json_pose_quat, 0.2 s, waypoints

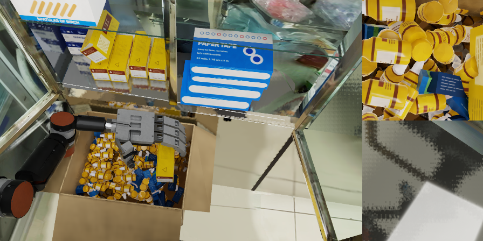R 271 -493 280, 93 -2 -37, -37 -1 -93, 140, tips -101 -34 150, -163 -199 128, -134 -218 125, -105 -236 123. L 437 130 -85, -1 14 -99, 60 -79 -12, 144, tips -105 36 147, -157 204 127, -127 221 127, -95 235 127. Camera 63 -25 866, 48 4 -88, 9 -100 0
{"right": {"position": [0.271, -0.493, 0.280], "rotation": [0.388, -0.583, 0.588, -0.405], "gripper": 0.140, "thumb": [-0.101, -0.034, 0.150], "index": [-0.163, -0.199, 0.128], "middle": [-0.134, -0.218, 0.125], "ring": [-0.105, -0.236, 0.123]}, "left": {"position": [0.437, 0.130, -0.085], "rotation": [0.068, -0.946, -0.318, -0.017], "gripper": 0.144, "thumb": [-0.105, 0.036, 0.147], "index": [-0.157, 0.204, 0.127], "middle": [-0.127, 0.221, 0.127], "ring": [-0.095, 0.235, 0.127]}}

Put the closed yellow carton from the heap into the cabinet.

{"right": {"gripper": 0.142, "index": [-0.162, -0.199, 0.128], "middle": [-0.135, -0.219, 0.125], "ring": [-0.104, -0.235, 0.124]}, "left": {"position": [0.438, 0.130, -0.091], "rotation": [0.069, -0.946, -0.316, -0.017], "thumb": [-0.104, 0.035, 0.147], "index": [-0.157, 0.205, 0.127], "middle": [-0.127, 0.221, 0.126]}}
